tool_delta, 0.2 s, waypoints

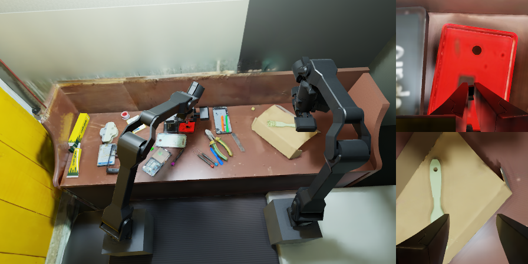R 365 696 475, 17 98 -5, -13 -2 -99, 41. L -63 835 584, -4 92 38, 100 1 8, 4. Camera 854, -2 85 52, 100 2 0

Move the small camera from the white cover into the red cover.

R500500500500500500499 L500500500500500500515
